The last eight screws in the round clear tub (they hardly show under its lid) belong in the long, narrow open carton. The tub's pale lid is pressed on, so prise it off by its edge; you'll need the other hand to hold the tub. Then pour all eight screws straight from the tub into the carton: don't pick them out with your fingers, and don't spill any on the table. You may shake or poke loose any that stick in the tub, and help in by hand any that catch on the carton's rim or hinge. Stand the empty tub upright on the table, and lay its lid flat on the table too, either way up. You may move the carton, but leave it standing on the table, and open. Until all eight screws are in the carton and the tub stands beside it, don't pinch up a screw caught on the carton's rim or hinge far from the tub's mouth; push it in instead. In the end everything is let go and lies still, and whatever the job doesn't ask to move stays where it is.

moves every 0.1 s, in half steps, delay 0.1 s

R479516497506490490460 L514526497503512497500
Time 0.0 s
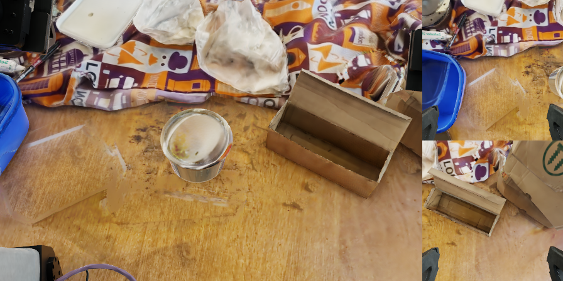C558 R573619348505588547599501487090 L437617364504587549599502488090

R458532495512480481460 L529552493509522494500
R455530494514480480460 L531548493510524491500
R456518498521480475473 L541538499520530489500
R461514507526478469482 L545534510528536487500
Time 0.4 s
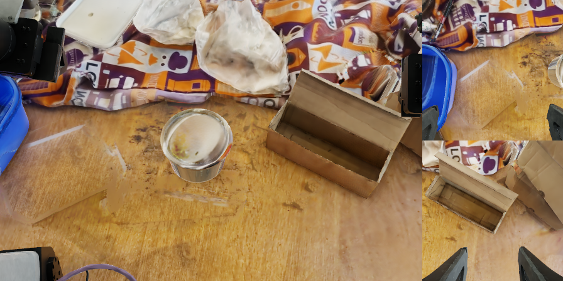C558 R566626345506587548600495497035 L439627361510588546598499482090

R467516508521482475495 L541530509524532488500
R469516507523482474500 L543532508524534488500
R467516510526482471500 L546532514528536487500
R471514507523484476500 L541528509524532488500
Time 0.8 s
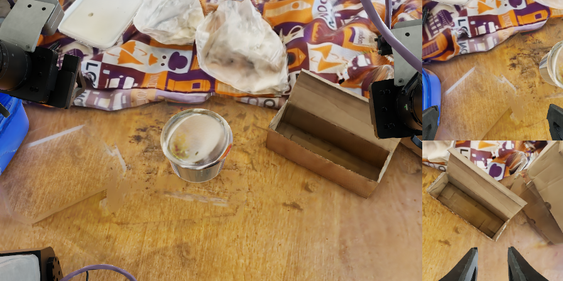C558 R558631345509582556598483509024 L445637359521585549595495468090

R469512507525482474500 L543530508524534488500
R470510511528482471500 L546532512528538487500
R474510510523484474500 L539526509524532488500
R471510509525482474500 L543528506525534486500
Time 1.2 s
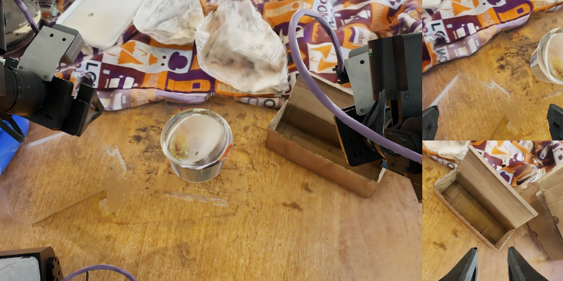C558 R550637343510576564593470521024 L450647358532581549589492454090

R470508511528482471500 L546528512529538485500
R473508508523484476500 L539522507526532488500
R471508509525482476500 L541528507525534486500
R470506511529482473500 L546530512527538485500
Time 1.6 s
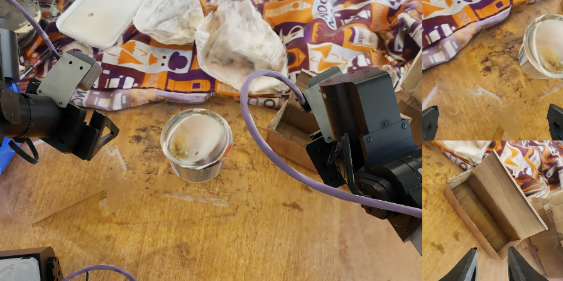C558 R544642343510570571585457530024 L455656357544576548581490442090

R473506506524484478500 L539526509524532486500
R469506507525482476500 L541532509524534486500
R467506510529482475500 L545534510527538485500
R471504507526484480500 L541526507524532486500
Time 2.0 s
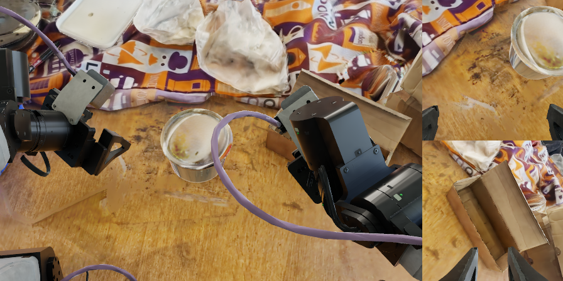C558 R538646342509563577575444536024 L459664356554571546572490431090

R468506505526482478500 L543532506524536486500
R463502509529482477500 L547532509529540483500
R469500507525486482500 L541526507525534486500
R469502507524484480500 L542528505525534484500
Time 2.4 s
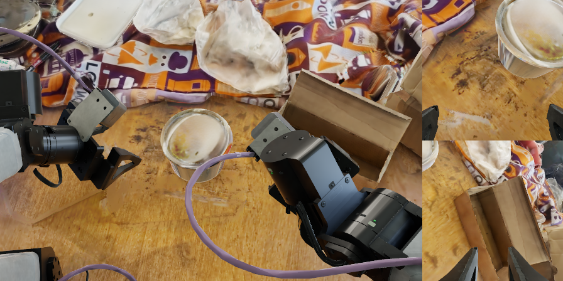C558 R532651341505555583561433541024 L464675355563566541561490422090

R472496511525486484500 L542516511529534485500
R469506507524484480500 L542522511525534484500
R477500505519490485500 L534510506522528487500
R479494507518492490500 L530502507522524489500
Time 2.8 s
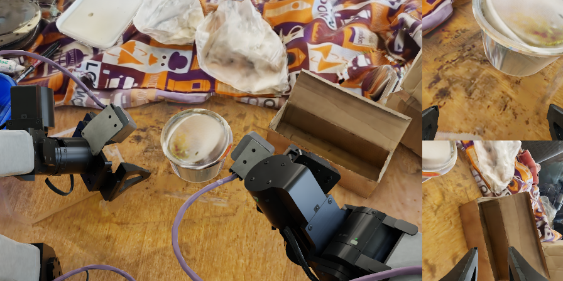C558 R527655341502549587550424541024 L467682355571561536551491414090

R481490506517494492500 L528500506520522489500
R481496505515492492500 L527508500516522488500
R484496504513494493500 L524508496512520489500
R487496505513494495500 L524504496512518489500
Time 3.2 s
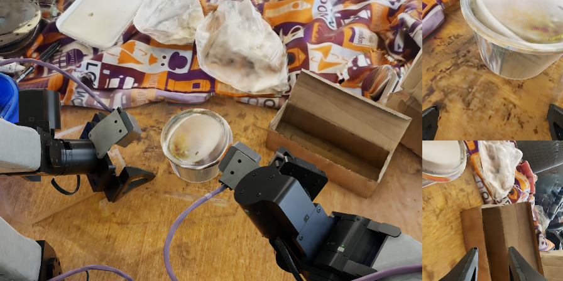C558 R523656341500545589543419540024 L470685357575557534544496410090

R486494503513496495500 L524500496512518489500
R486496503511496495500 L524502496509518488500
R486496503511496495500 L521504495507516488500
R493494504509498496500 L519498495508514490500
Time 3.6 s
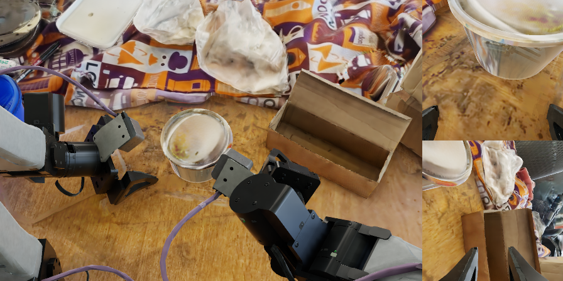C558 R521658341498542591538416540024 L471688357577555531539497408090

R497492503508500498500 L516490498508512490500
R499490502508500500500 L516486498506510490500
R500490502506500501500 L514488497504508491500
R500492500 L514490497504508491500
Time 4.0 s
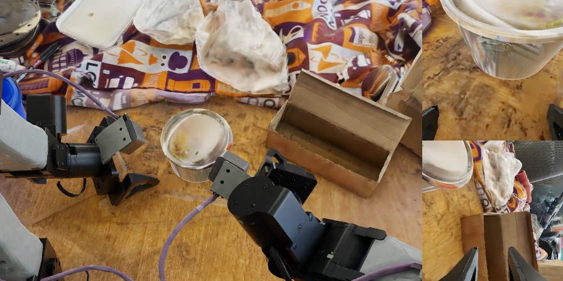C558 R520658341497540591536415539024 L472688357578554531537499407090

R500490500 L513490495502508491500
R500492500 L511492495503506493500
R502494501 L508492498501504496500
L504496499
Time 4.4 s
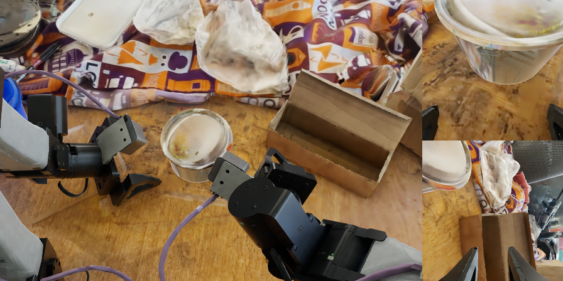C558 R520657341497539592536415537024 L473687356581551529535499406090

hold
hold
hold
hold
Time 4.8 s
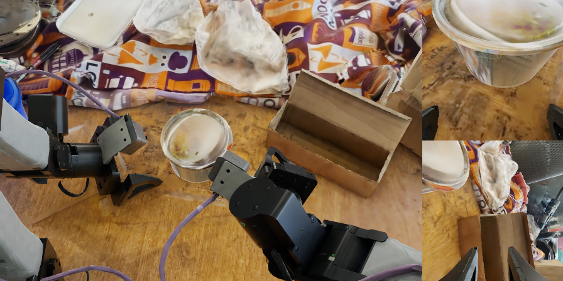C558 R520657341497538592536414537024 L473687356581550529534499406090

R477518497506490490500 L511502504500504500500
R455534494513480478500 L522502507498510500500
R435544493518470471500 L533504509498514500500
R427540496521468468500 L535504510498514500500
R426516501526470478500 L531508503498512500500
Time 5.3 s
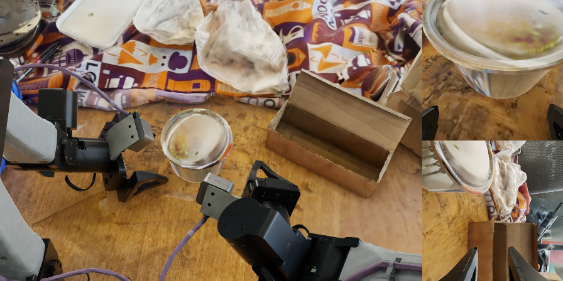C558 R515666339492537593518409538024 L477687357583550524528499404090

R427498505528472487500 L527508502496510501500
R435490505527476494500 L521506503496508501500
R454482507521484501500 L512504506
R462480503517486502500 L509504502496504501500
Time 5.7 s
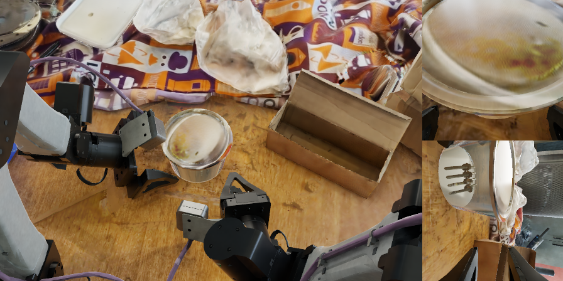C558 R507672339484531594499405532024 L482688358585550518521500402090

R466484502515486503500 L508508498
R467500499511486495500 L511508495496504501500
R471506499509488494500 L509506496
R470500497507488496500 L508504500498502500500
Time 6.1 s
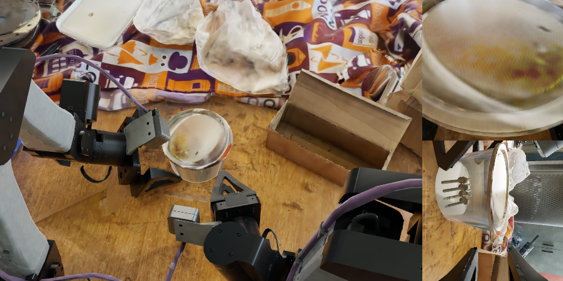C558 R503672340480526595495403525024 L484688358585550516519499402090

R470500497506488499500 L507504503
R470502497505488497500 L507504504498502500500
R470506497505488497500 L507504503
R473502498504488499500 L505502503
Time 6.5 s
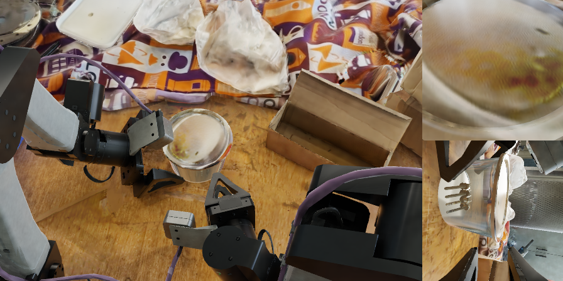C558 R501672339478523595491403522024 L485689358585550514517499401090

R477500497502490501500
R479496499501492504500
R481500498499494502500
R483504498498494500500
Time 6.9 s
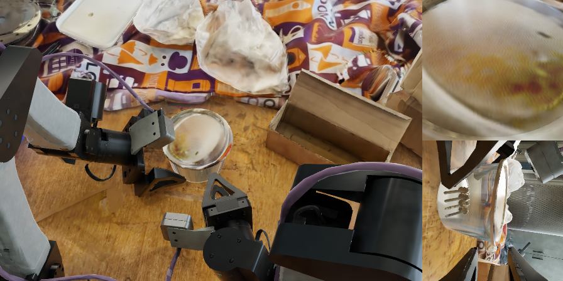C558 R500672339476522595491402520024 L486688358585550514516499401090

R483504498498494500500
R487504497498494500500
R491504498
R496504499
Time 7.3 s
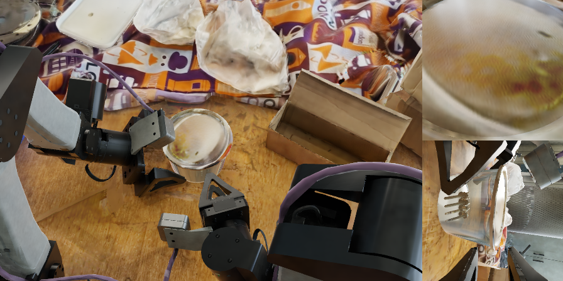C558 R498672339474522594491402520024 L486689358585550513516498401090

R498504500
hold
hold
hold
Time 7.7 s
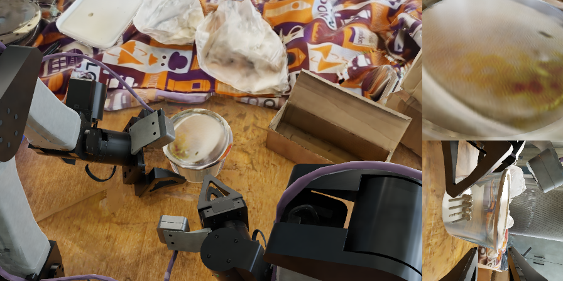C558 R498673339473523594490403521024 L486689358585550513517498401090

R500496502
R500496500
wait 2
R498500511500504500500 L498502500500500502468
R497502521500508500500 L498502500500500502468
R498506527500510500500 L498502500500500502478
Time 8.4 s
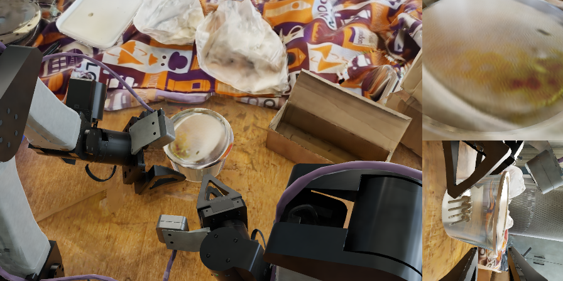C558 R497672339473522594491403520024 L486689358585551514517498401079

R502512526500510498500 L498500500500502502482
R507514521499510496500 L500500500500502500485
R505508519500508500500 L500500500500500500487
R503504522500510500500 L500500500500500500487
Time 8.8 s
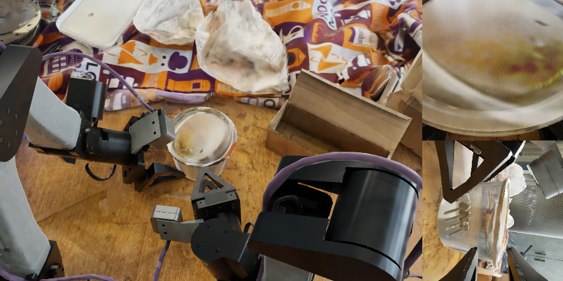C558 R496673343476522595492403521024 L485689358585551513517498401072

R505504521500510500500 L500500498500500500487
R505504519500508500500
R509510512500506498500
R512512506499506496500
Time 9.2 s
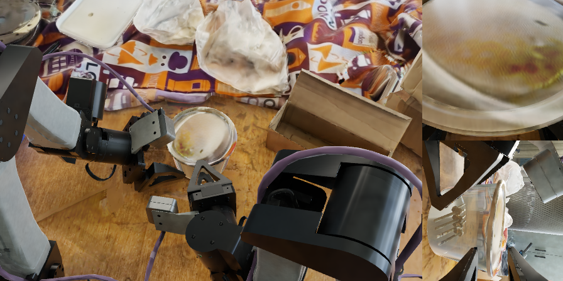C558 R495673345478521595494402520024 L485689358585551513517498401072

R509508504
R509502504
R507502503
R507502503
R507502503
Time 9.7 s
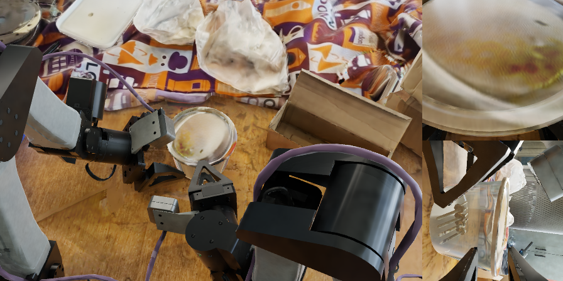C558 R495674346479521596494402520024 L485689358585551513517498401072

R505502503
R504502501
hold
hold
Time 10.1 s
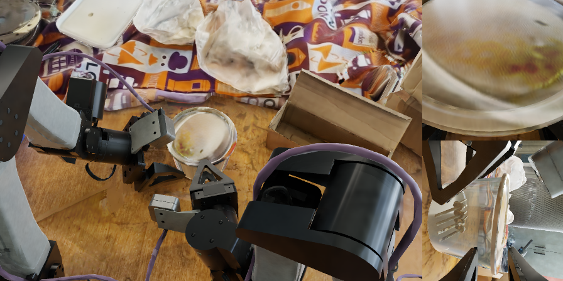C558 R496674346481521596493402520024 L485689358585551513517498401072

hold
R505504503
R510504506
R510504506
R505502503
hold
R497502497498494499500
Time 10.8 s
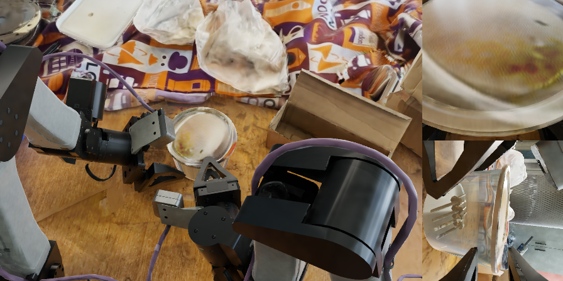C558 R498674348483521596494402520024 L485689358585551514517498401072

R499502494498494499500
R499502494498494499500
R499500496
hold
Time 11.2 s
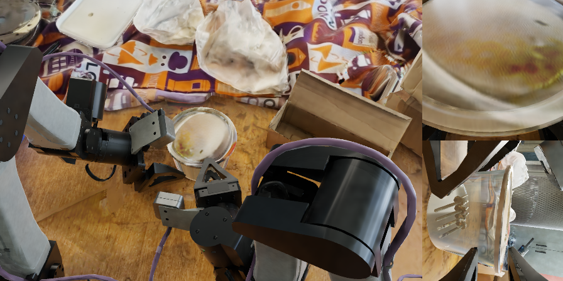C558 R498675347482522596493402521024 L485689358585551513517498401072

R498496500
R500496500
hold
hold
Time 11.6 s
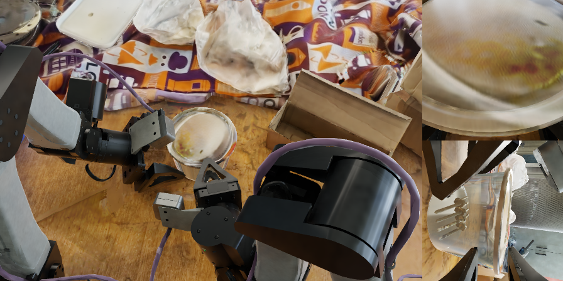C558 R497675347480522596493403521024 L485689358585551513517498401072

hold
hold
hold
R500500500502500500475
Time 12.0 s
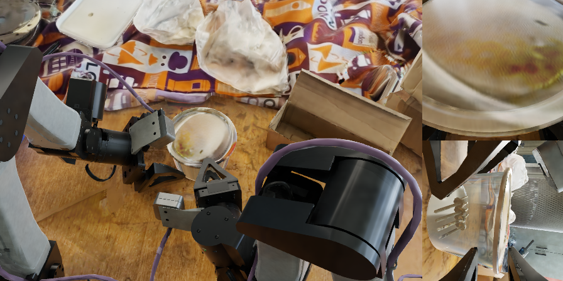C558 R497674347480522596493403521024 L485689358585551513517498401072

R500500500502500500475
R500500500500500500492
R500504500500500500495
R502504500500500500495
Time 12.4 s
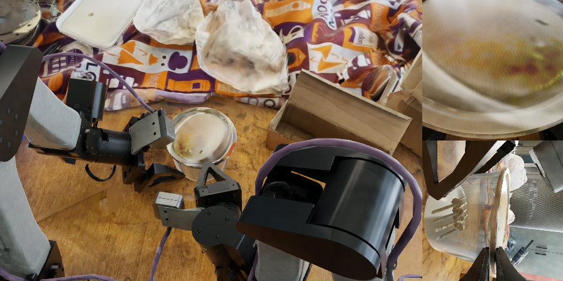C558 R497674347480522596494402521005 L485689358585551513517498401072

R502504500500500498495
R500500500
R500498500
R500492500
R500488500
R500484500
R500480502
R500476502
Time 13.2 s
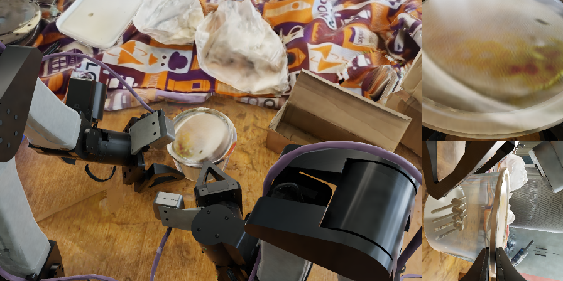C558 R497673347480523595493403522005 L485689358585551513517497401072

R501472504 L499502504
R501476504 L499502504
R499478504503502505496 L497504505
R499480504503504505496 L497504507
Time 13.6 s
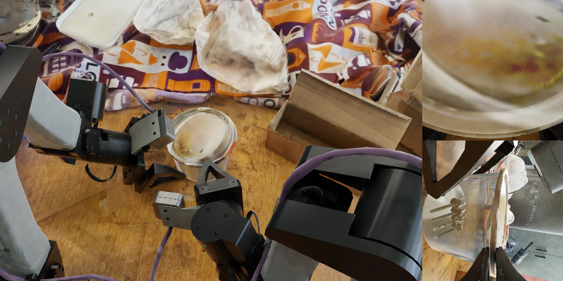C558 R498672347480524595491403523005 L486688357586550512516496401072

R499480504503504505496 L497504505
R499480504505504505496 L497504505
R499480504506504507496 L497504505
R499482504506504507496 L499502504
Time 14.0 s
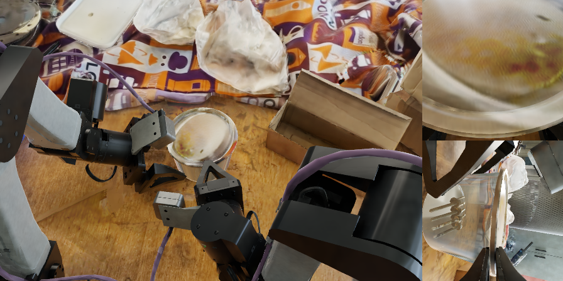C558 R498672347480524595490403523005 L486689357585550512516497401072

R497482505504504507496 L499502504
R497482505504504507496
R497484505504502507496
R499492502503502505496
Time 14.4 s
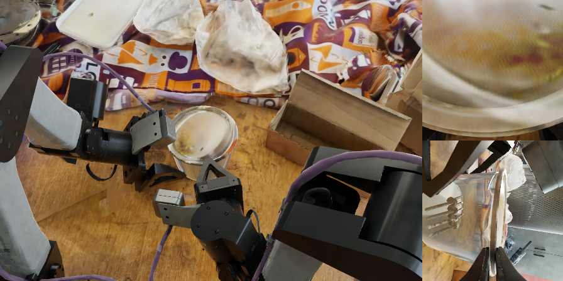C558 R498670347481522596492403521005 L486689358585551514516500401072

R498504499 L501500496
R498512499 L501500496
R500516498495496495496 L501500496
R499516496495496495496
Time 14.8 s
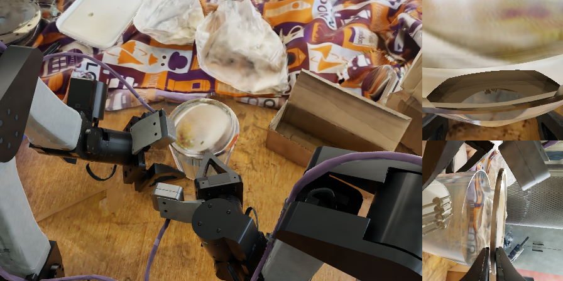C558 R498668348482519596496402519005 L486689358585551514516500401072

R497514497495496495496
R497514497497496495496
R500512498
R500510498
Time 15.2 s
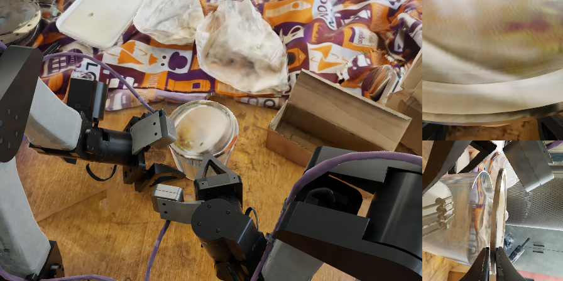C558 R497669348481521596494402520005 L486689358585552514516499401072

hold
hold
hold
hold
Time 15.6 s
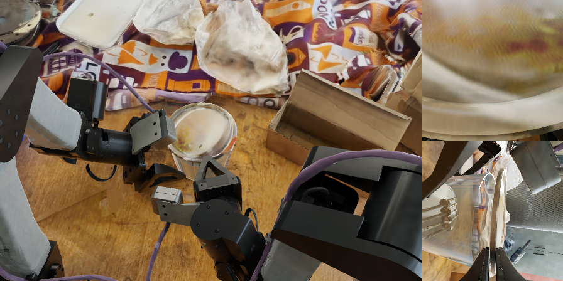C558 R497670347480522596494402521005 L486689358585552513516499401072

hold
hold
hold
hold
hold
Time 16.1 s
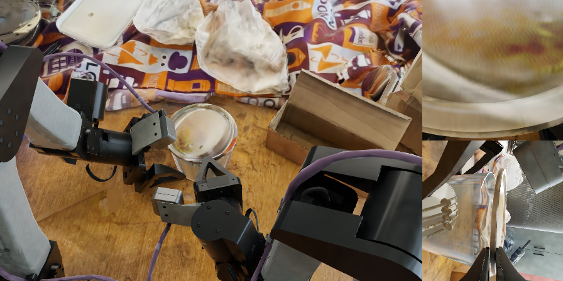C558 R497670347480522596493402521005 L486689358585551513516498401072

hold
hold
hold
L500498502500500500519
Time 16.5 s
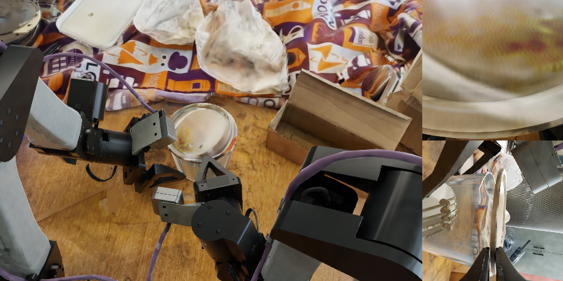C558 R497670347480521596493402520005 L486689358585551513516498401072

L500498502500500500519
L500498502502500500514
hold
L501498504
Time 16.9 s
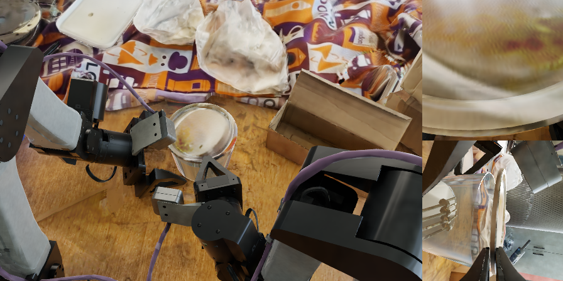C558 R497670347480521596493402520005 L486689358585551512516497401089

hold
L484482502509506512500
L467468498516512525500
R506496482 L458454495523518538500
R515494466 L455454492525520547500
R523488441 L458470479520522551500
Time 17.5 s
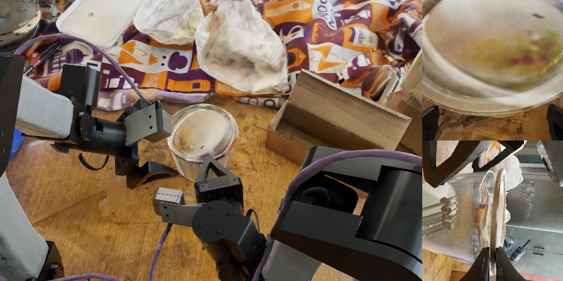C558 R498670346480522596492403521005 L483683360581557514511507401089

R525478424503502505496 L459484473517522554500
R522480444503506505496 L469496472510516543500
R530488444505510503496 L470492478512516544500
R535492438506510501496 L475484481515518546500
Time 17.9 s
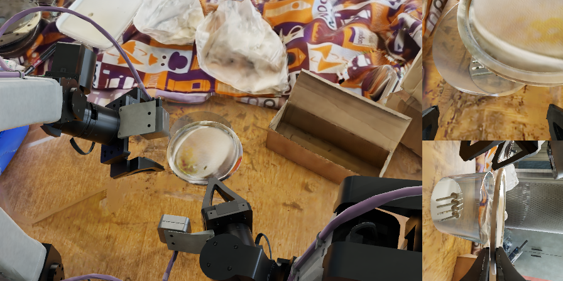C558 R500667336477520595493402519005 L478678359570570513501518402089

R531494448506508501496 L479484489515516538500
R533492447504510501496 L480480492518516541500
R536494444504512499496 L477482491519518545500
R535496430500510498496 L481478490522520550500
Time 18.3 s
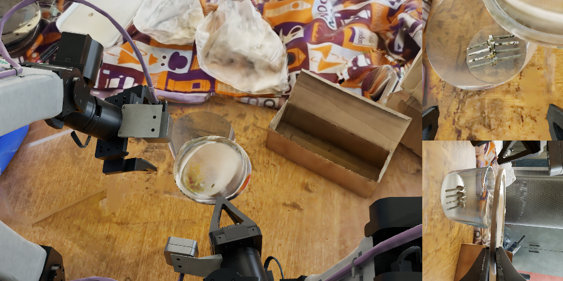C558 R502667326477518596495402517005 L476675357559579513490523403089

R540502433497512495496 L480474494526520551500
R551522447491516488496 L480476494527520553500
R556532448488514484496 L481480496527518555500
R555536454485514487496 L483482498527518555500
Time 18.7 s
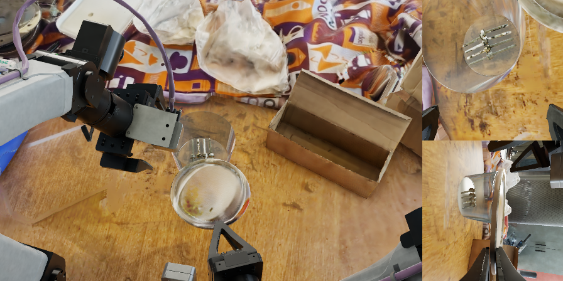C558 R502669318477522595496403522005 L477672356544588516473530408089

R553534465483514490496 L484482502529518555500
R551536480482514492496 L486482503531516554500
R546536493480514492496 L489480507531516554500
R532534497482512494496 L492482508533516554500
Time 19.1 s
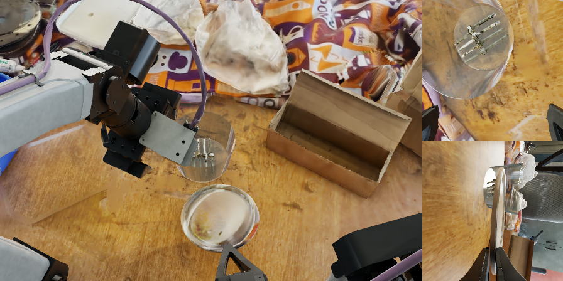C558 R506675312481532593494405531005 L478671355525594522456532416089

R522536497484508491496 L493482512533516554500
R518532498487504489496 L491490512533516554500
R515526501490504492496 L489496513534514556500
R513516501494502491496 L487504513534514556500
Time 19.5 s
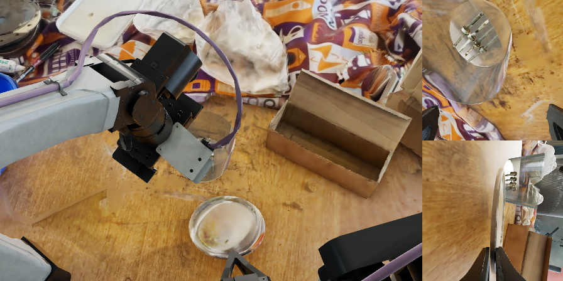C558 R507681311485540590496408540005 L481670354508594532440531427089

R511510502498500490496 L487506515534516556500
R511502502500500490496 L488512519535516553500
R513500501502500489496 L489514521534516550500
R513498503502500489496 L484508520529510538500
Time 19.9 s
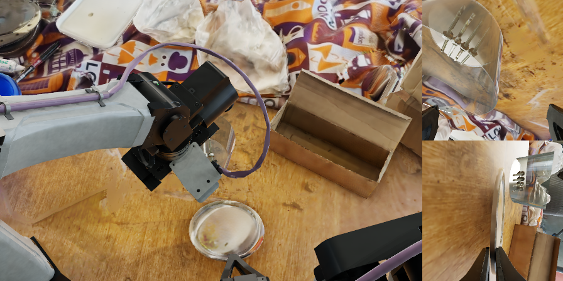C558 R507683311485543589496410543005 L482674354491590543426523437089

R513496503504500489496 L479508517526508533500
R511496504502500491496 L481506515523506528500
R509496502502500491496 L484508510520508526500
R506496501 L485510508519508526500
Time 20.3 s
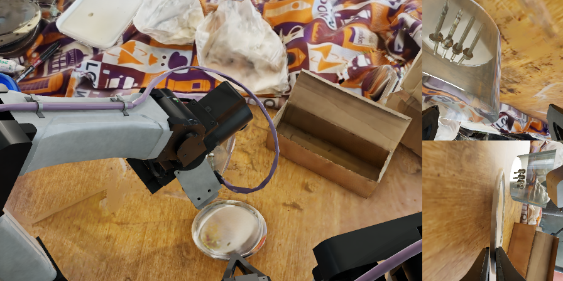C558 R508683311486543589494410542005 L482677356483585550421519442089

L483508508518508525500
L484508510518508525500
R496498499 L483502508517506521500
R494500499 L485496508514504517500
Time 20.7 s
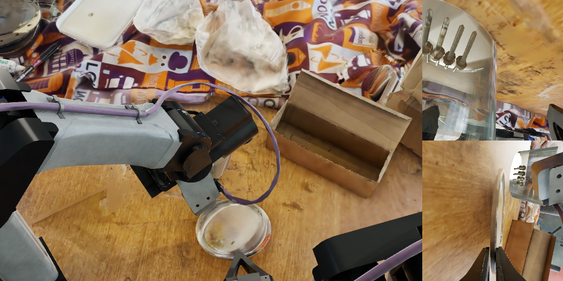C558 R510683312488542590491409541005 L482680356479581554418515445089

R494500499 L487492507512502516500
R494500499 L487492505511502514500
R494500499 L487492505509502512500
R496500499 L487490505511502512500
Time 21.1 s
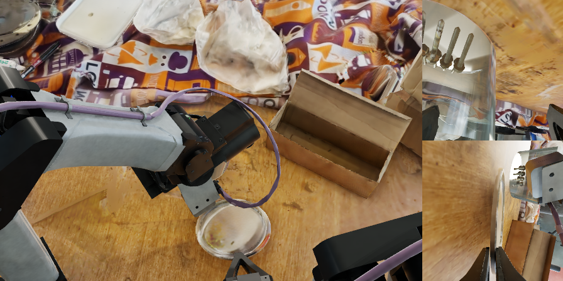C558 R509683312488542590491409541005 L482680356478580556417514446089

L486492503509502510500
L488494503506500509500
L494496501
L496496501
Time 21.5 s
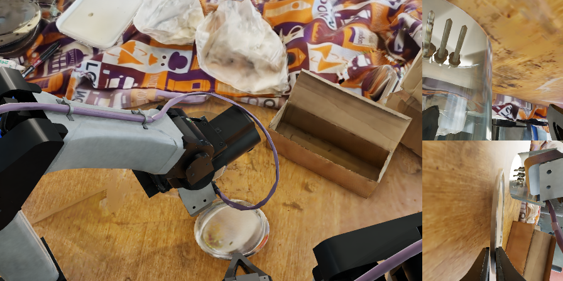C558 R509683311487542590492409542005 L481679357475577559416513447089

hold
hold
hold
R500500500500500500540 L502500500500500498460
